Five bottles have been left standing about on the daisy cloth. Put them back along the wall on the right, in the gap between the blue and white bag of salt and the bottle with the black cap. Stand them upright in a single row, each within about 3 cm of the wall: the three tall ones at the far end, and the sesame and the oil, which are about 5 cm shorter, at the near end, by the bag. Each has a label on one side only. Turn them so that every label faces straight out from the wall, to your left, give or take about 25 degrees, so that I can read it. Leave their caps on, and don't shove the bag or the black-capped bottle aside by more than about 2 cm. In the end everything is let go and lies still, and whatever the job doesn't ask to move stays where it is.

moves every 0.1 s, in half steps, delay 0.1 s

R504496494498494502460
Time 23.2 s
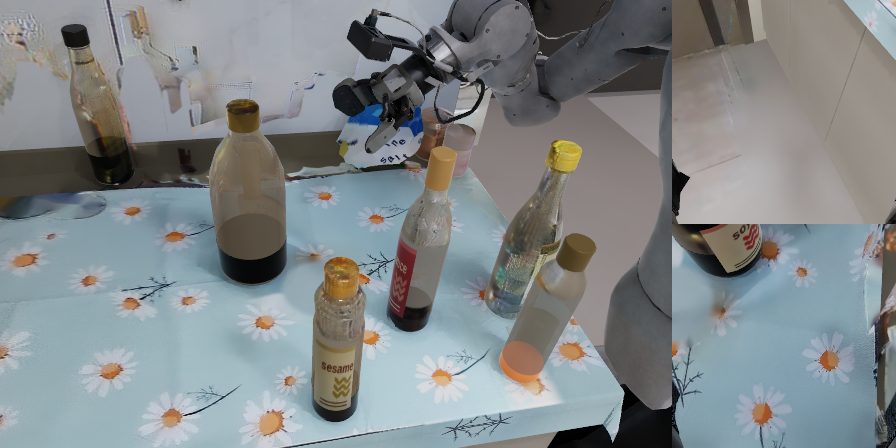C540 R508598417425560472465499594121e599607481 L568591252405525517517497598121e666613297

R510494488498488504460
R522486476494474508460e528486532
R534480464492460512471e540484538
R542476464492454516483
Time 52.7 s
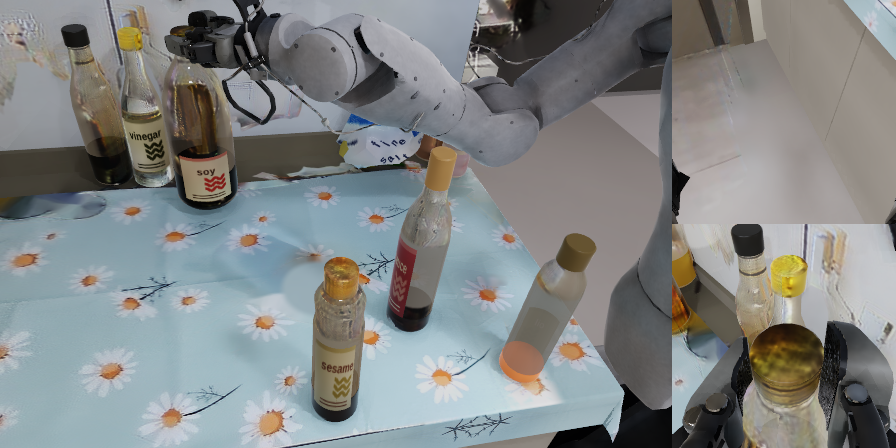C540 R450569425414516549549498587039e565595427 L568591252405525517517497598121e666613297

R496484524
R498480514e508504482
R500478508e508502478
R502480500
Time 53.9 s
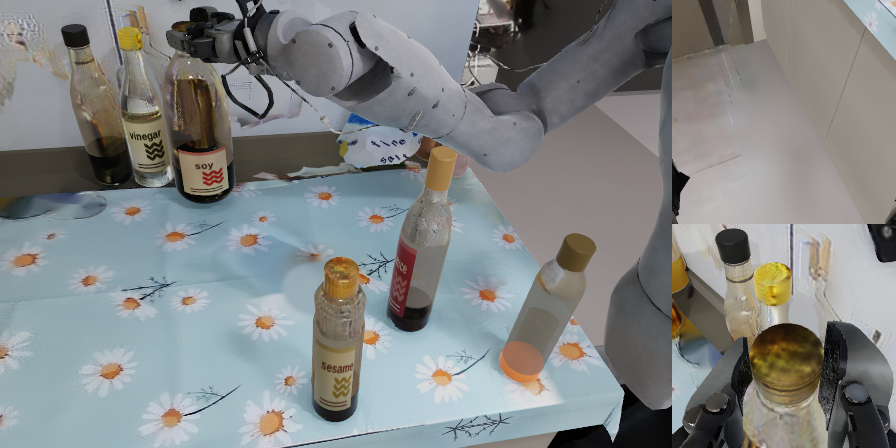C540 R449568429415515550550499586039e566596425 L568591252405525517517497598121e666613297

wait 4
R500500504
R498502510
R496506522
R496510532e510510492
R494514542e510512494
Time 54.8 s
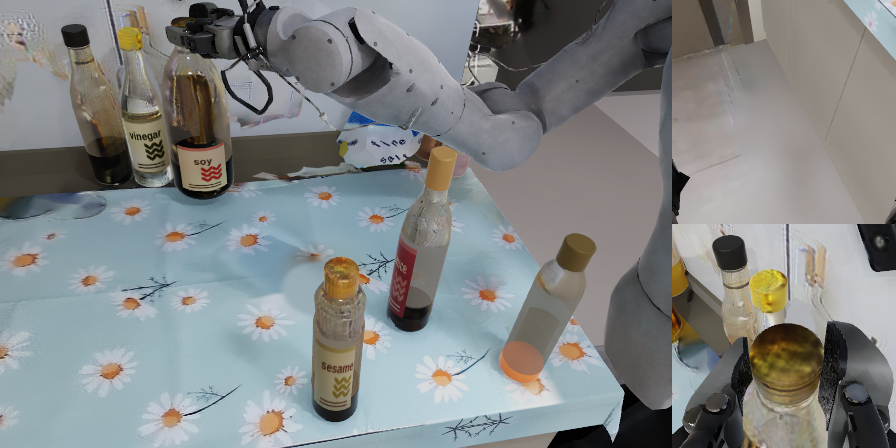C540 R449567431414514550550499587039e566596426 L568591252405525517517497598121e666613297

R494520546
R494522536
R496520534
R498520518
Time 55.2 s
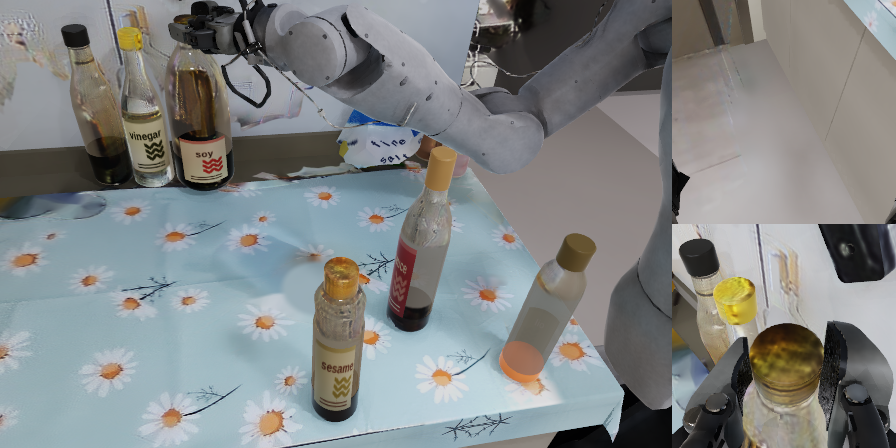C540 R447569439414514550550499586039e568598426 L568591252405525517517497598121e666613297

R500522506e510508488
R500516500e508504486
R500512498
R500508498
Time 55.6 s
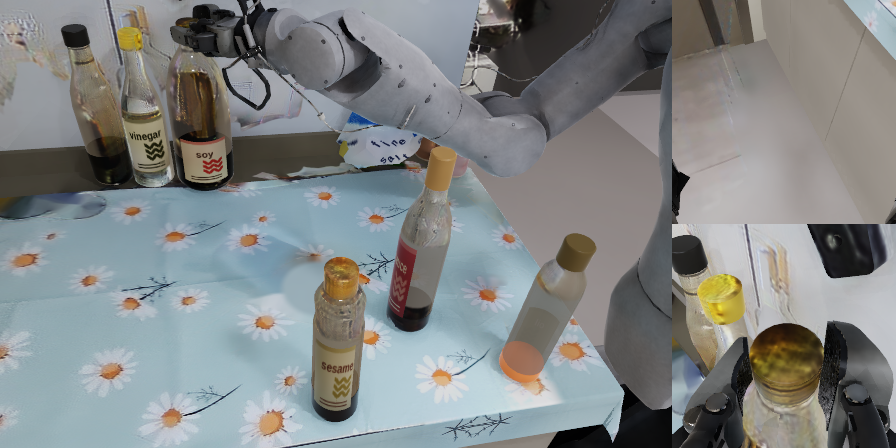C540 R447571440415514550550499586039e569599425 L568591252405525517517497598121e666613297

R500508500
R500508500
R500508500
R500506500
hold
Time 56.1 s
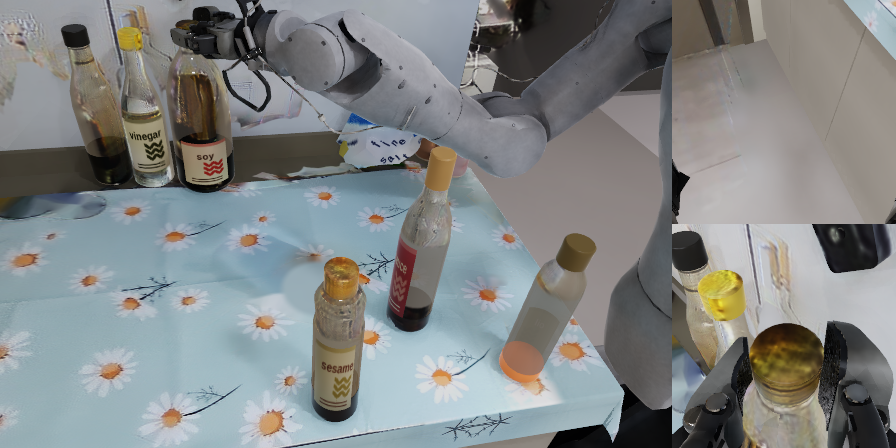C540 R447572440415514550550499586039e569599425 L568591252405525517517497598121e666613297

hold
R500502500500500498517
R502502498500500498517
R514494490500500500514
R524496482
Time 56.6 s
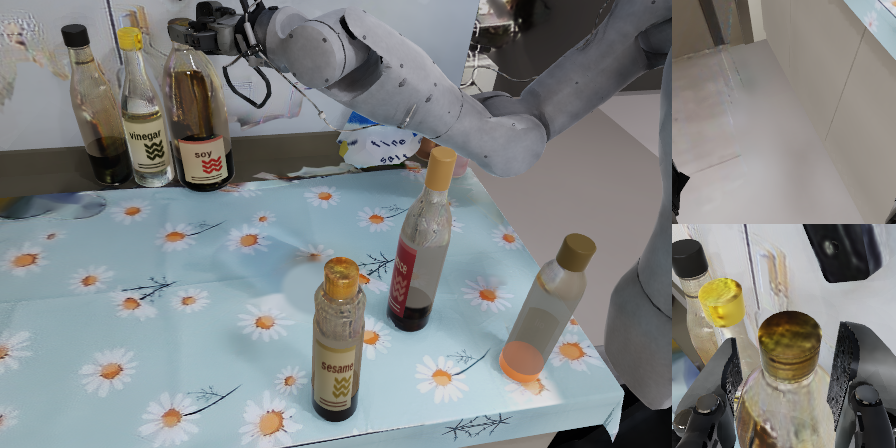C540 R448570440415513550551499586053e569599425 L568591252405525517517497598121e666613297

R546486466498494498500
R564480453498488496500e534530482
R579486435500468498500e558552497
R589500425498448498500
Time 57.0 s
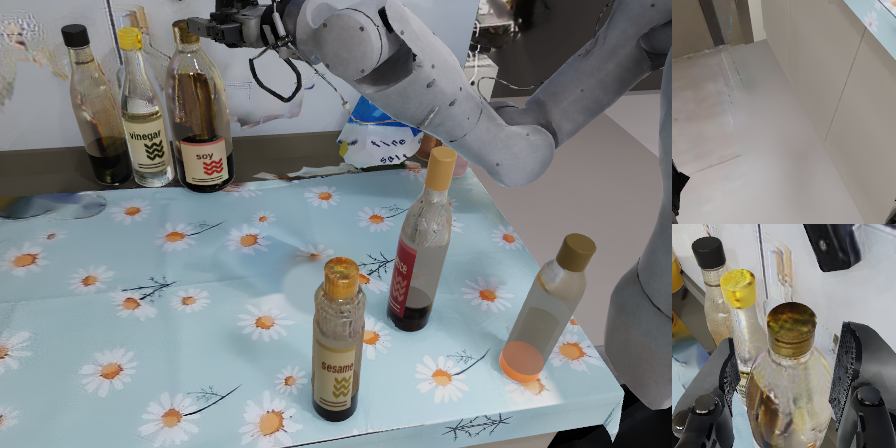C540 R458565433411513544544498590054e574604424 L568591252405525517517497598121e666613297

R595510429500442498500
R595510435500442498500
R593510433500440498500
R591508439500442498500
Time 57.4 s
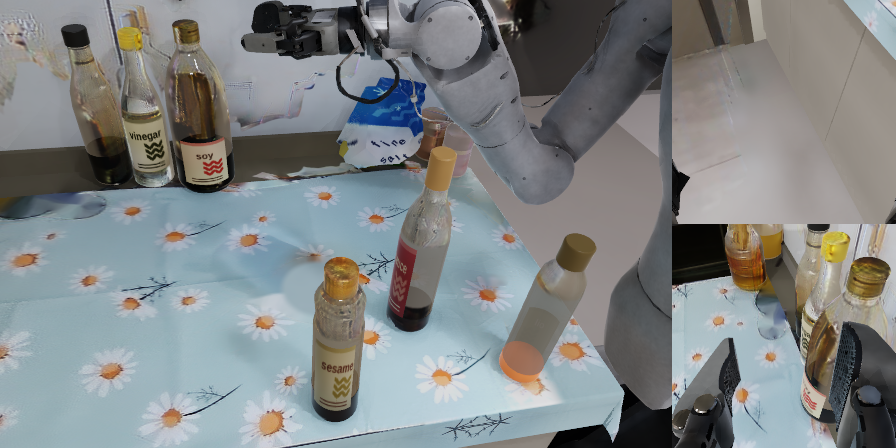C540 R476563416401513502501499600054e587615430 L568591252405525517517497598121e666613297

R589510441500442498500
R589510441502442498500e540520550
R589510443502442498500e530514550
R587510443502442498500
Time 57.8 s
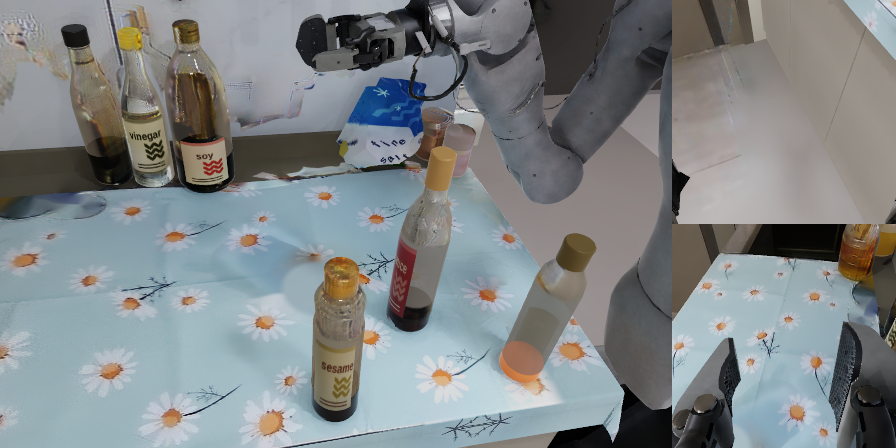C540 R495563401410512458457499590054e596619438 L568591252405525517517497598121e666613297

R585510443502444498500
R585508441502444498500
R585508439502442498500e497494556
R585508439502442498500e487486568
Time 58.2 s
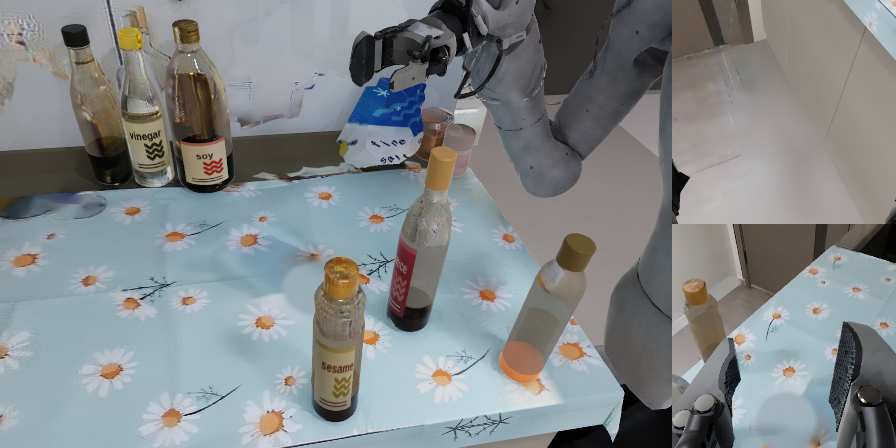C540 R515562387437511423423499563054e598620445 L568591252405525517517497598121e666613297

R577514445504446498500
R573510443504448498500
R550508460504464498500e476480542
R530506474502476498500e480480548
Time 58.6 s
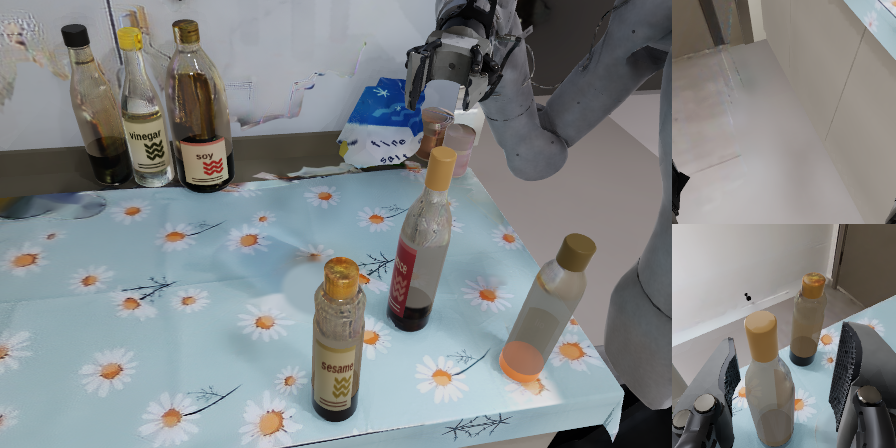C540 R531562375471511405404498529054e594617454 L568591252405525517517497598121e666613297

R510512492504490498500
R500510498
R498508500
R498506500
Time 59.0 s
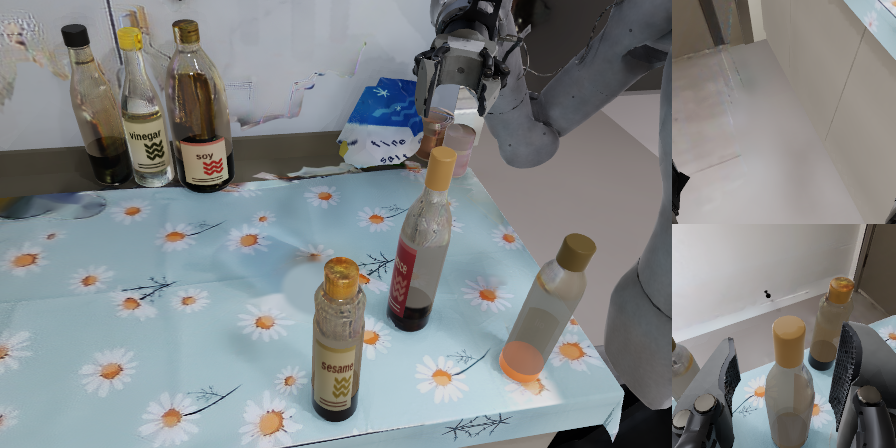C540 R534562373478512403402498522054e592615459 L568591252405525517517497598121e666613297

R498506500
R498506500
R498506500
R498504500
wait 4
R494504492500508500508
R490506484502516500507
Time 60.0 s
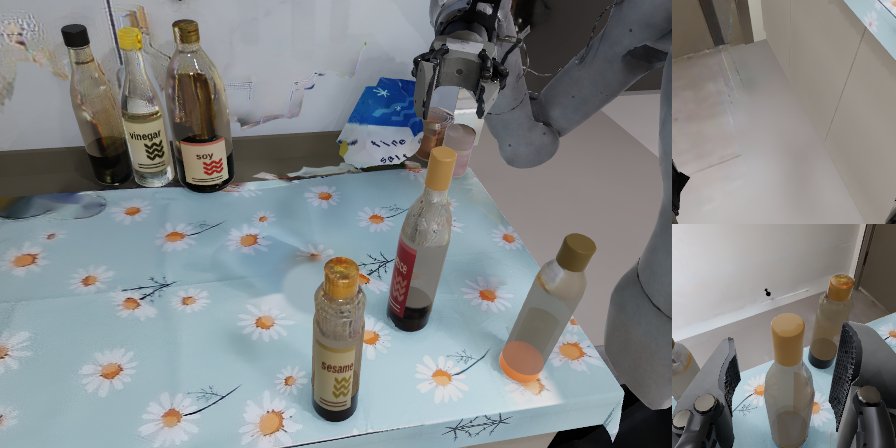C540 R533563373476513404403499524055e593616458 L568591252405525517517497598121e666613297

R486508464502534498505
R478510450502548498500e516516462
R483510436504552498500e502510450
R479514434508556496500
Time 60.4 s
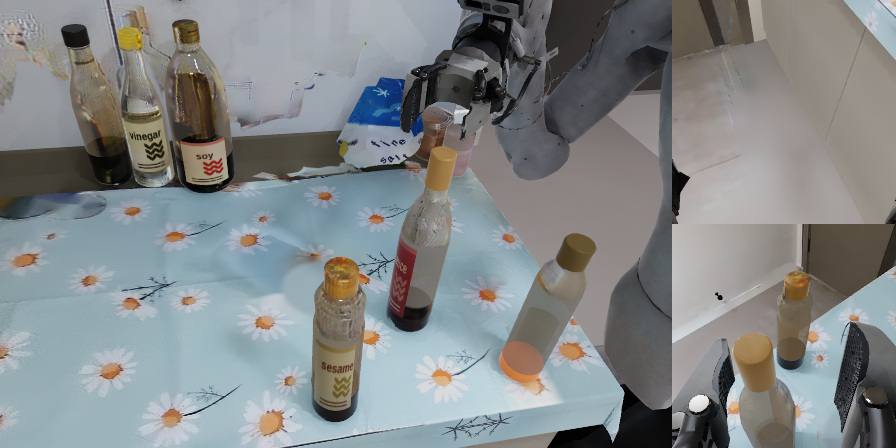C540 R526566367448517416415499553061e594618452 L568591252405525517517497598121e666613297

R499508444506548496500
R512508458506542494500
R534516492506536494500
R554522511504530492500
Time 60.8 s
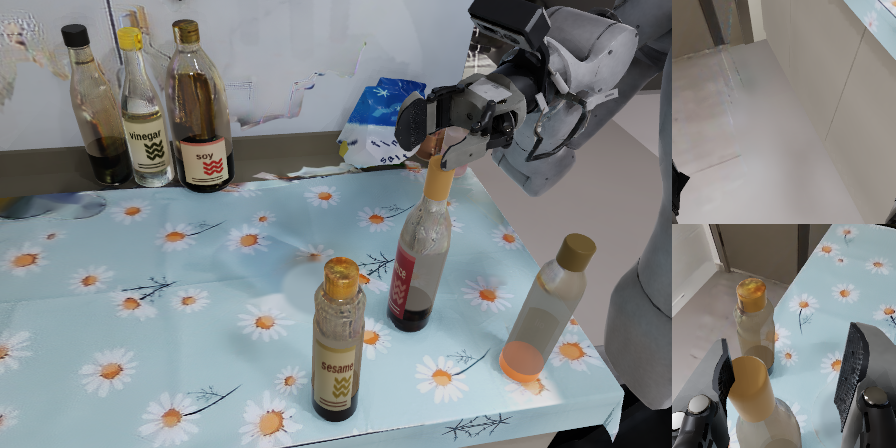C540 R524568361421522443441499581061e592618440 L568591252405525517517497598121e666613297

R542530514504520492500
R524538502504512492500
R500542494506506492500
R486546482506498492500e536512480
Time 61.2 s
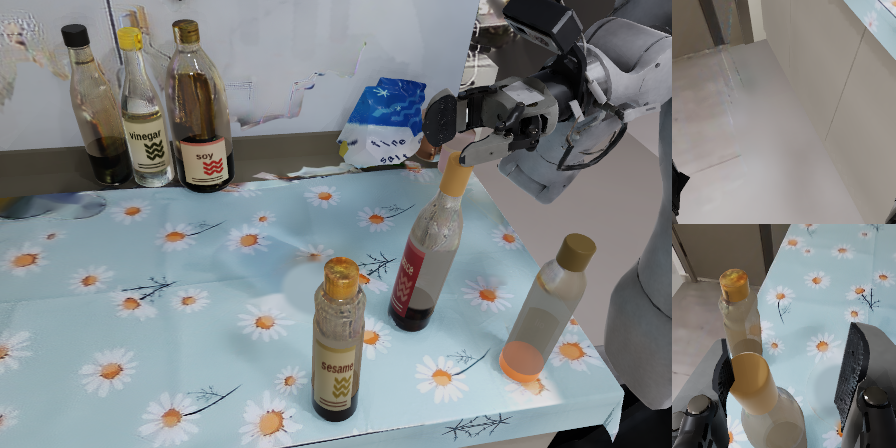C540 R530568364413521456455500589061e594619436 L568591252405525517517497598121e666613297

R486546484508498490500e534512484
R496546492506500488500
R500544494508498488500
R500544494508498490500
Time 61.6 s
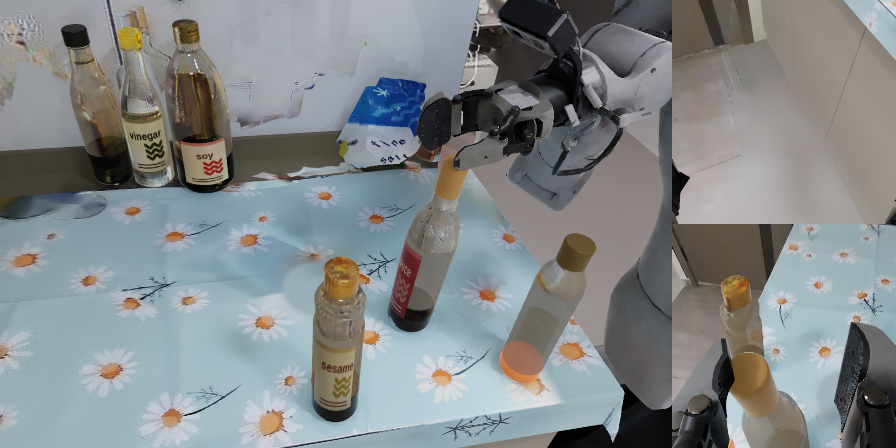C540 R528568363412520456455500589061e597620433 L568591252405525517517497598121e666613297

R500544494508498490500
R500544494510498490500
R502544494510498488500
R502544494510498488500
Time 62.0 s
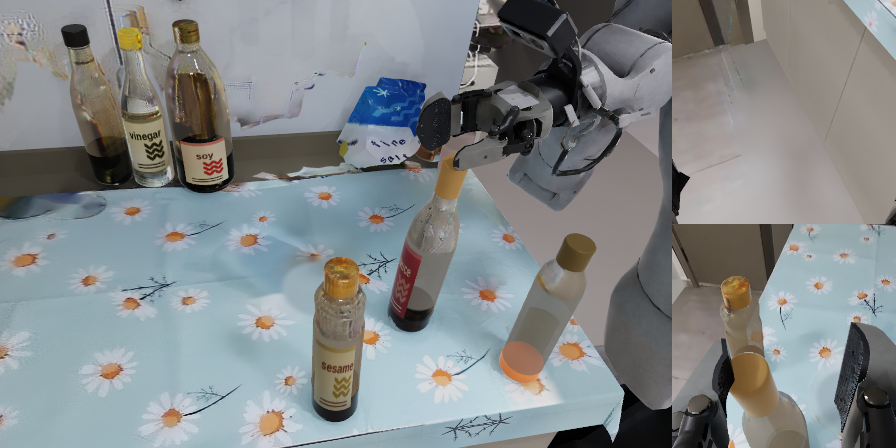C540 R528568363412519456455500589061e598620433 L568591252405525517517497598121e666613297

R500544494510498490500
R500544494510498490500
R500544494510498490500
R500544494508498490500
R500544494508498490500
R500500500500500500500
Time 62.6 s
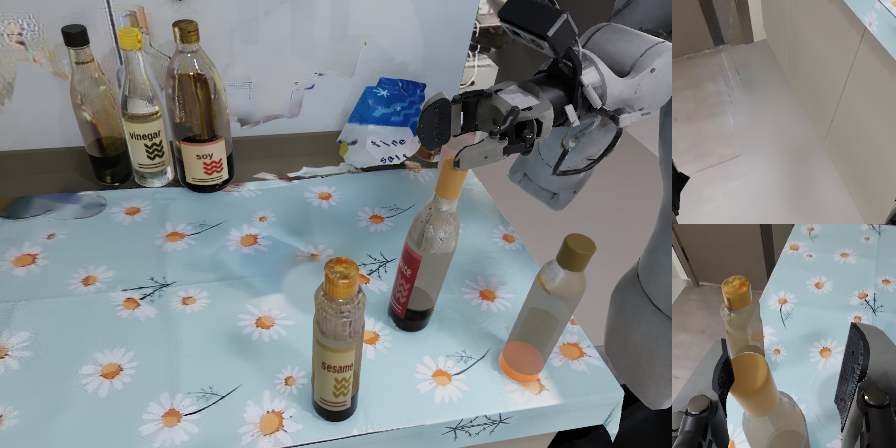C540 R528568362413520456455500589061e598620433 L568591252405525517517497598121e666613297

hold
R508500504
R508502502
R506502500
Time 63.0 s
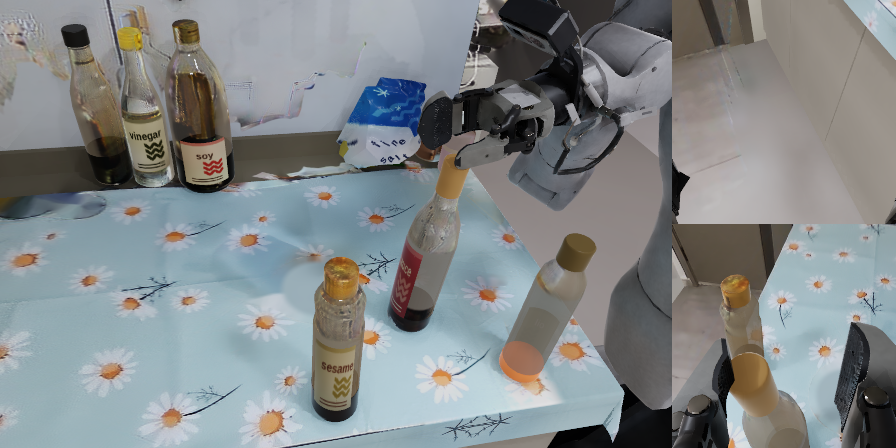C540 R528568363413520456455500589061e598620433 L568591252405525517517497598121e666613297

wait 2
R498502502
R494502506504500502500
R488502512
R486502514e520506492
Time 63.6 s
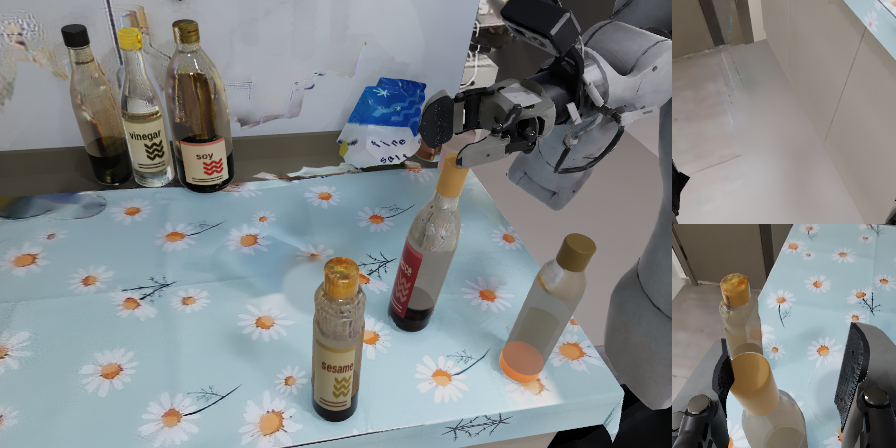C540 R528568363413520456455499589061e598620433 L568591252405525517517497598121e666613297

R486502514e526508486
R488504512
R492500508
R496496504
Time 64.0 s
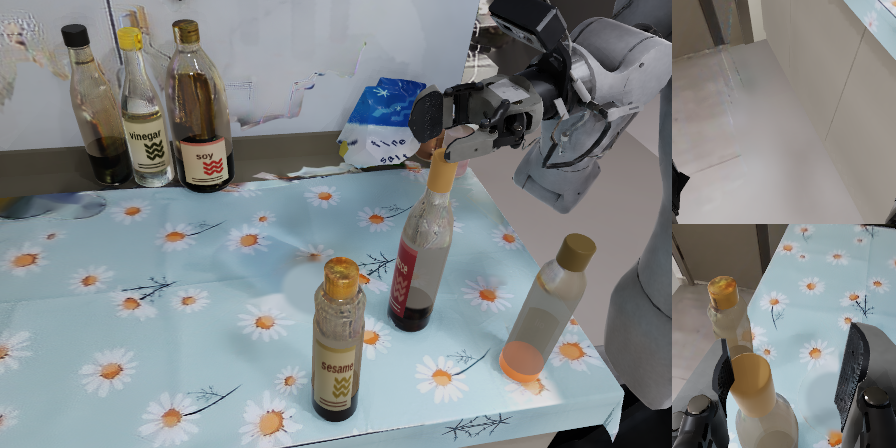C540 R526568366412520456455498589061e600621432 L568591252405525517517497598121e666613297

R500488502e512500474
R502482500e514498462
R502488498
R500494500
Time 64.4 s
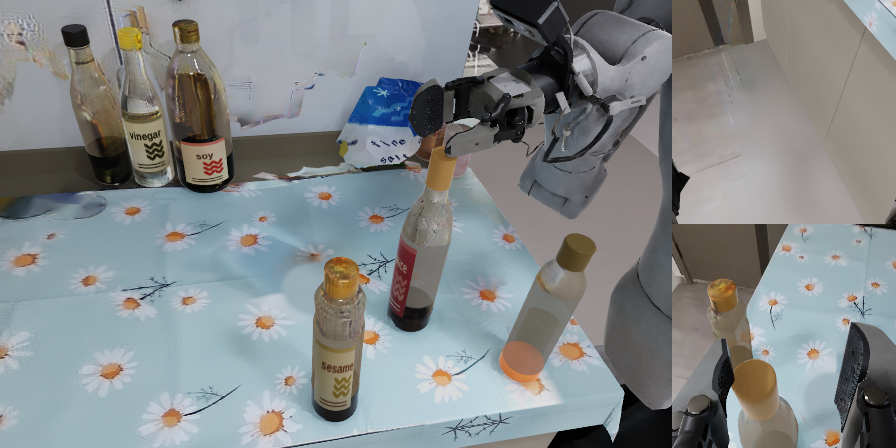C540 R526566366413520456455498589061e601621429 L568591252405525517517497598121e666613297

hold
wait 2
R502504496500500498500
R506508488500500494500
R510526480502498492500
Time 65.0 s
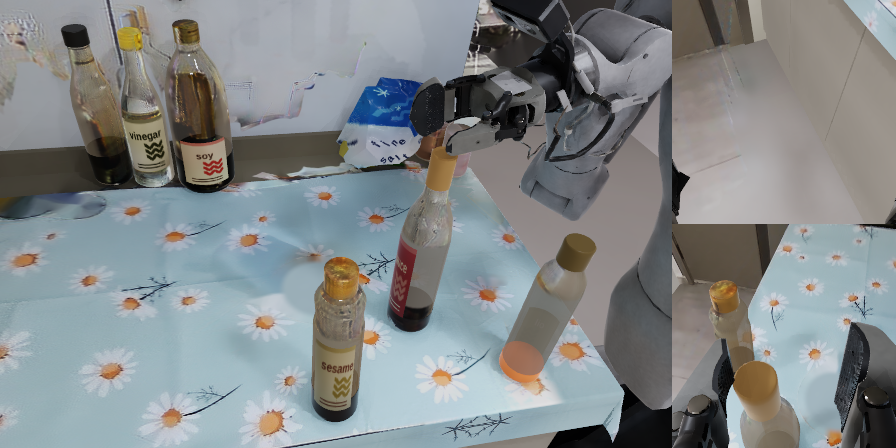C540 R526566365413521456455499589061e602621427 L568591252405525517517497598121e666613297

R512540476504498492500e544508484
R508540486504498494500e552510486
R508534490
R502516498
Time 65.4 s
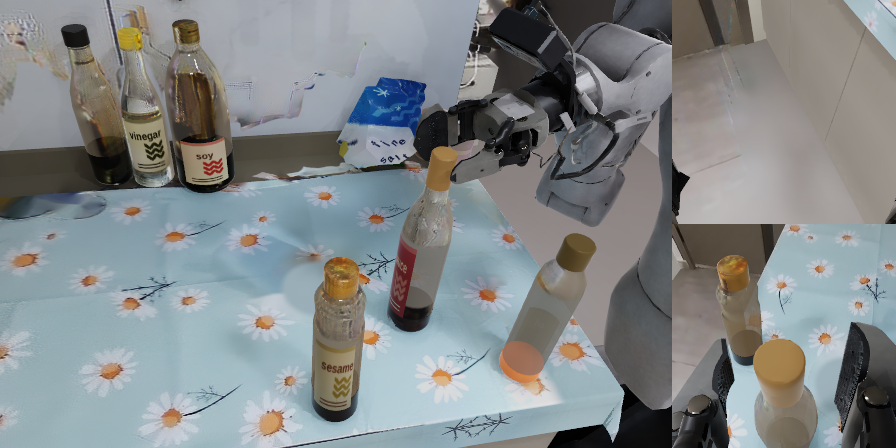C540 R528573362414526456454499589061e608621425 L568591252405525517517497598121e666613297

R500508500
hold
hold
R500500500500500500460
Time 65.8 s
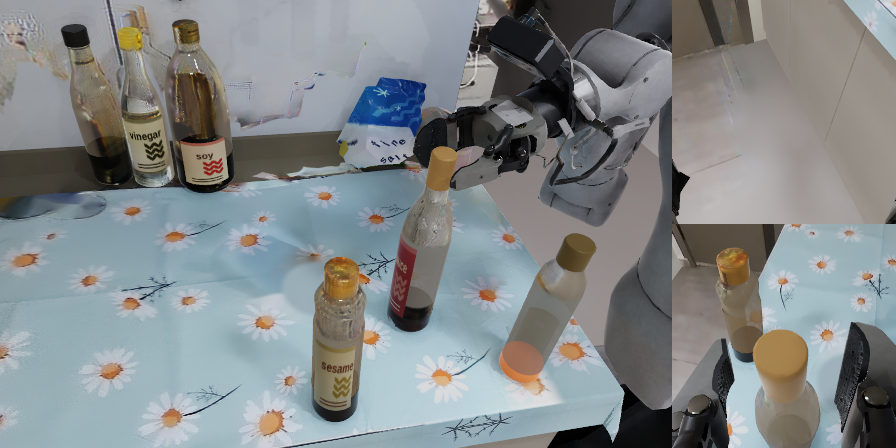C540 R528574362414526456454499589061e610622425 L568591252405525517517497598121e666613297

R500500500500500500460
R500500500500500500460
R500500500500500500469
R500500500500500500473
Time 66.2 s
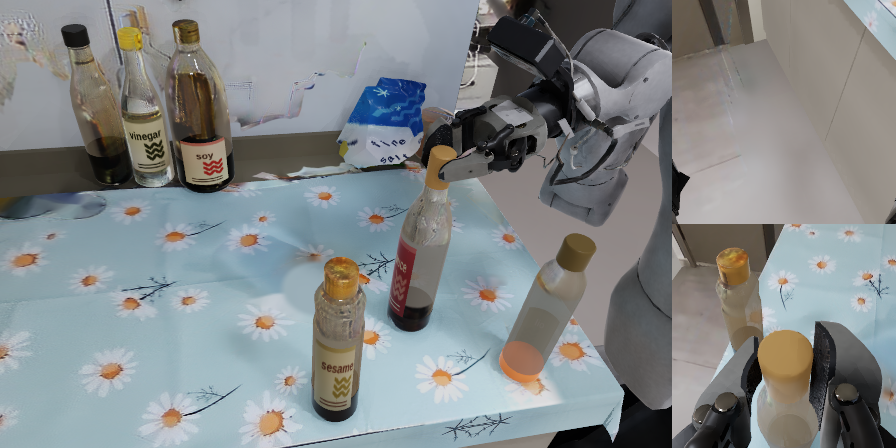C540 R528574362414526456454499589028e609622425 L568591252405525517517497598121e666613297

R500500500500500500473
R500500500500500500473
R500486500
R500472500
R490466498498494502490
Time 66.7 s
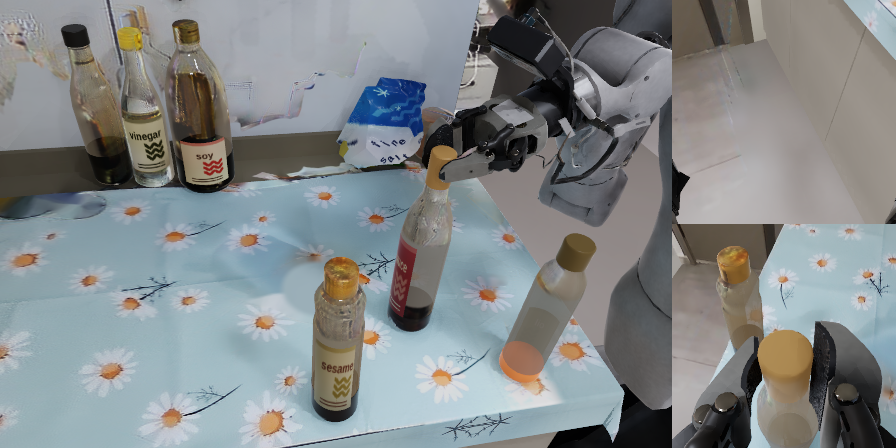C540 R528574362415528456453499588028e609622424 L568591252405525517517497598121e666613297

R480460498496488504490e482490474
R458468498498476504490e466488486
R442472497496464502490
R420474501496456504490
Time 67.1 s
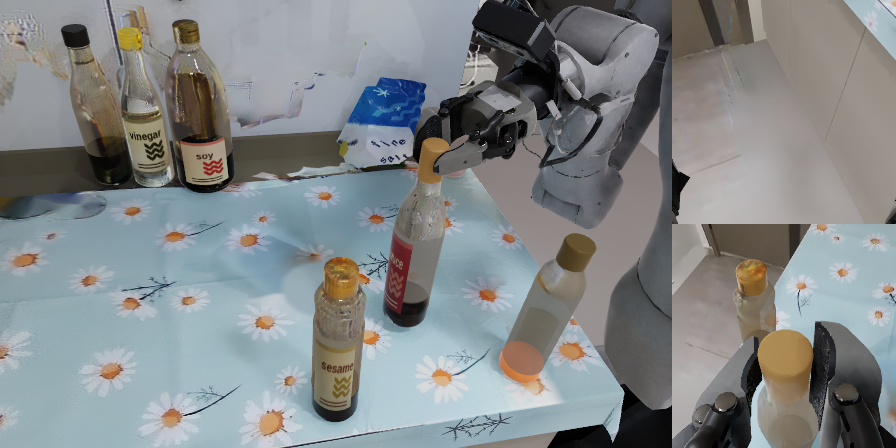C540 R524571359424529442439499579028e603619422 L568591252405525517517497598121e666613297

R410474503496452504490
R408478503498450504490e386456553
R412480501498448504490e383444571
R424486509500448504490
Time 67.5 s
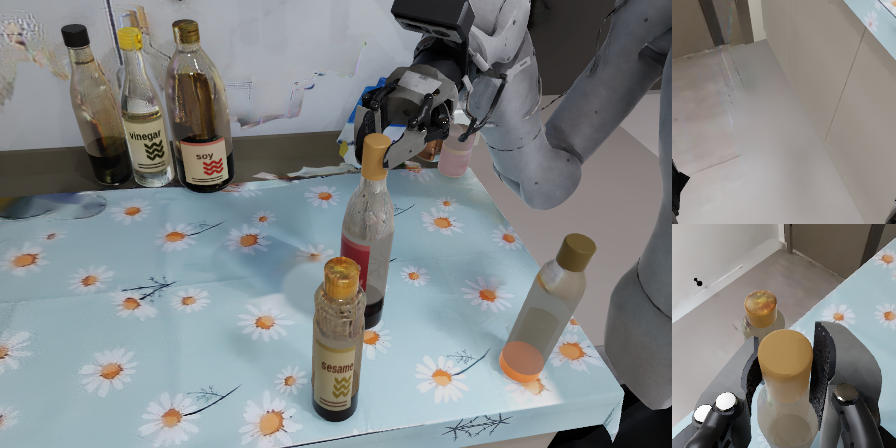C540 R510569356453527416413500549028e586613428 L568591252405525517517497598121e666613297

R436490513498450502490
R458492514498454502490e425430561
R472494516498460502490e435430565
R482510516502474502490
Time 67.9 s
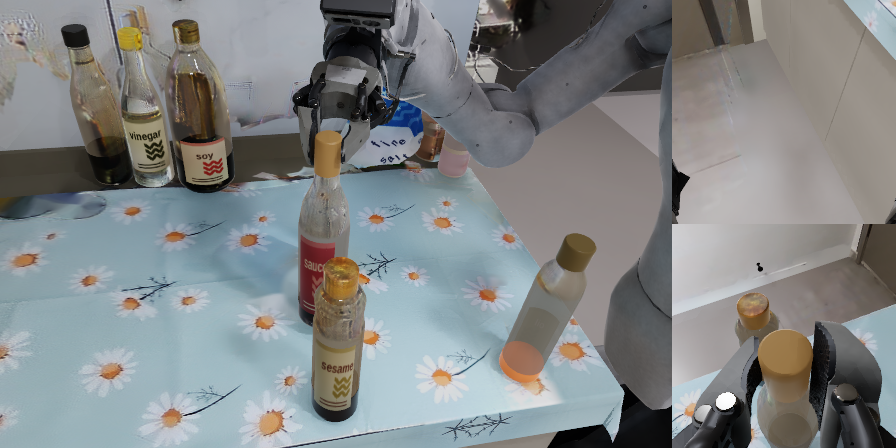C540 R501569357487526404401500514028e569601438 L568591252405525517517497598121e666613297

R486522510500488502490
R498516500498494502490
R502508498e496490536
R502500496e494488536
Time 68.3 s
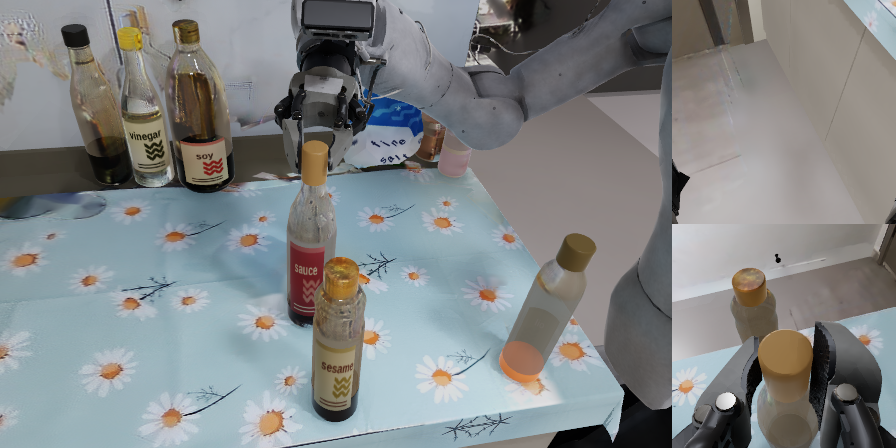C540 R499574359495526404400500505028e566597443 L568591252405525517517497598121e666613297

hold
hold
hold
hold
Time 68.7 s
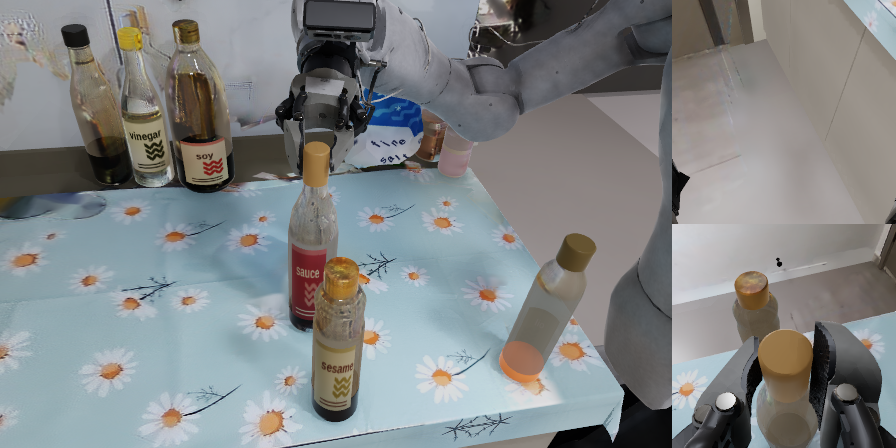C540 R499574359495526404400499505028e565596447 L568591252405525517517497598121e666613297

R500500502500500500535
R500498502500500500535
R496490496502506500529
R494482490504512500510e496494514
R490462480504528500500e498496508
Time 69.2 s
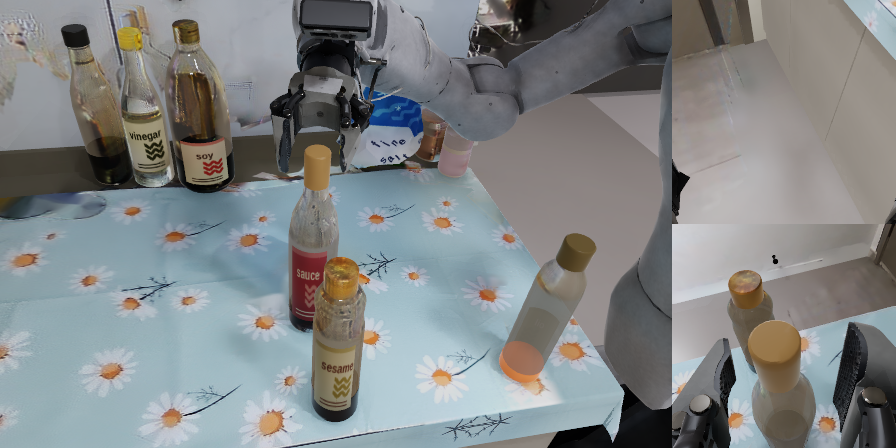C540 R498573358492527404400500508060e565596447 L568591252405525517517497598121e666613297

R482454478508542500500
R488444474506548502500
R490446474506552502500
R496452482504552502500
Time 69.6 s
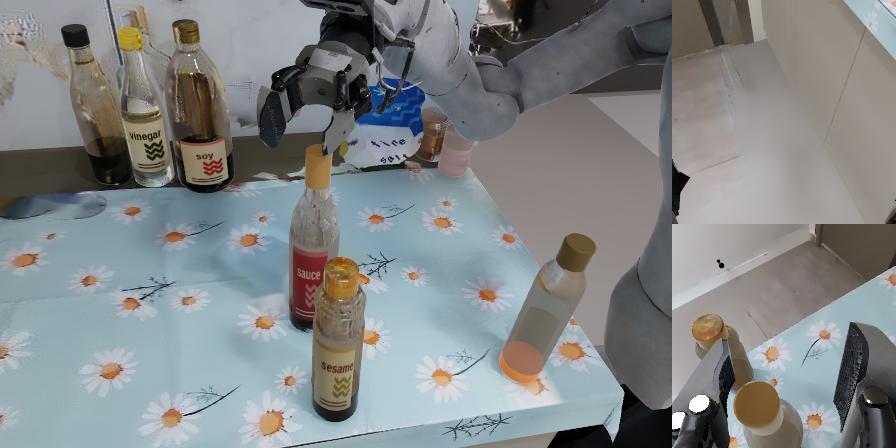C540 R492565356461533414409500541060e565595446 L568591252405525517517497598121e666613297

R498458488500552502500
R502476496498552502500
R506490500498552502500
R512514504498552504500e502502486
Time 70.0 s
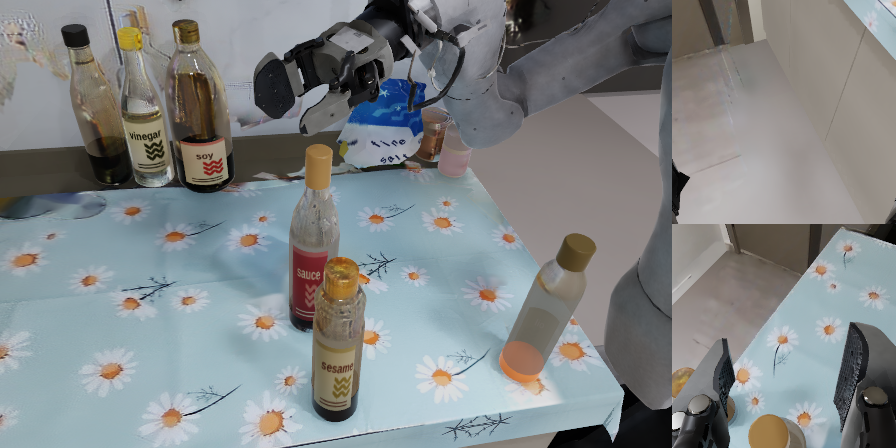C540 R489558356429533438434500575060e564595440 L568591252405525517517497598121e666613297

R518528506498552504500e502502488
R522546510502552504500
R526554510500552506500
R528556504500544504500
